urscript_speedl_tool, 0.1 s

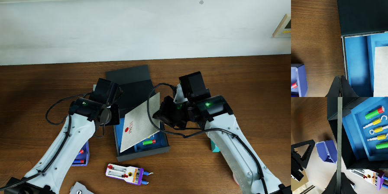R 25 713 311, -65 74 20, 69 68 -24, 3. L -150 778 337, -4 94 35, 100 0 10, 0. Camera 941, -1 88 47, 100 1 0

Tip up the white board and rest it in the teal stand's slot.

speedl(in_tool([0.007, -0.012, -0.031, -0.04, 0.02, 0.01]), a=5) # right
rq_move(255) # right
speedl(in_tool([0.000, 0.000, 0.000, 0.00, 0.00, 0.00]), a=5) # left
rq_move(255) # left
